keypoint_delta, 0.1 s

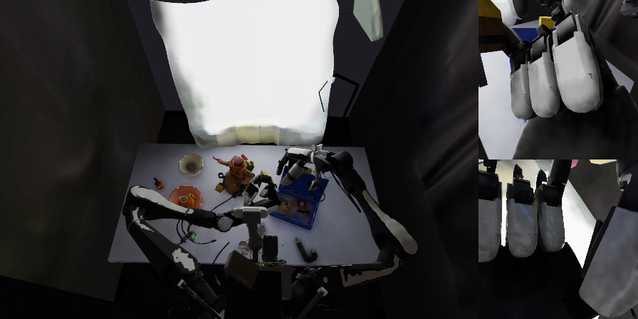R 145 920 499, -88 35 -32, 12 -49 -87, 46, tips 32 110 76, 35 39 81, 22 77 10, 38 76 -3, 52 74 -17. L 79 938 505, 0 18 98, 97 26 -5, 26, tips 33 -94 73, 33 -42 76, 21 -71 12, 36 -70 -1, 51 -70 -13. Camera 1200, -1 85 53, 100 2 0

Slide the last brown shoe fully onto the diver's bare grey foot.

R480500516497502507498489495t500500500 L500500500475493501525506499t500500500i500500500
